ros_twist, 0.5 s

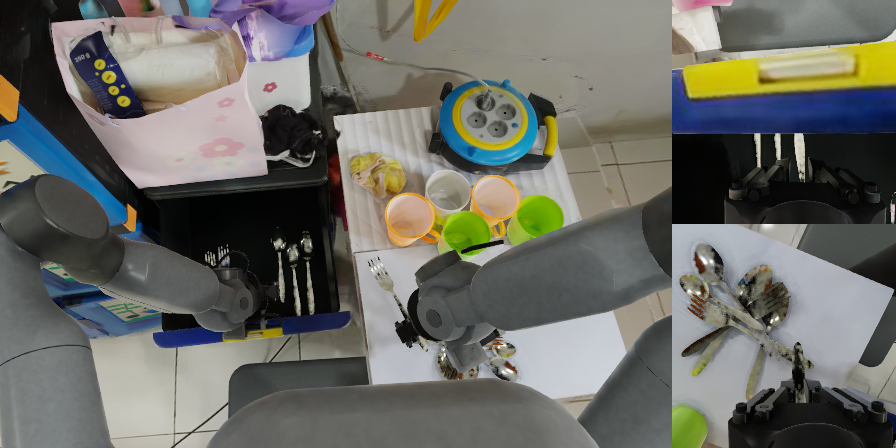R 252 -161 64, 8 2 -100, -44 90 -2, 13. L 395 104 -171, 27 -23 -94, 7 97 -22, 22. Camera 102 -17 976, 36 -2 -93, -6 -100 0

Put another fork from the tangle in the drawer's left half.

right_twist: {linear: {x: -0.001, y: 0.019, z: -0.001}, angular: {x: 0.02, y: -0.01, z: -0.10}}
right_gripper: {position: 0.000}
left_twist: {linear: {x: 0.000, y: 0.000, z: 0.000}, angular: {x: 0.00, y: 0.00, z: 0.00}}
left_gripper: {position: 0.023}
